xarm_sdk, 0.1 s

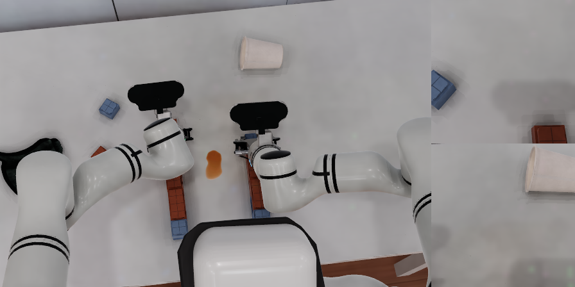R 403 -92 42, 50 -1 -86, -3 -100 0, 31. L 446 76 21, 41 0 -91, -1 -100 0, 31. Camera -11 40 1162, 35 -5 -94, -13 -99 0
right.set_servo_cartesian([402.8, -92.3, 41.6, -179.9, -30.1, -1.8])
right.set_gripper_position(440)
left.set_servo_cartesian([445.8, 75.9, 20.8, -179.7, -24.0, -0.8])
left.set_gripper_position(443)

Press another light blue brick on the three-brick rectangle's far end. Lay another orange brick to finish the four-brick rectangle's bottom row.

right.set_servo_cartesian([402.1, -91.3, 38.7, -179.9, -30.1, -1.7])
right.set_gripper_position(261)
left.set_servo_cartesian([445.4, 76.8, 19.4, -179.7, -24.0, -0.6])
left.set_gripper_position(251)
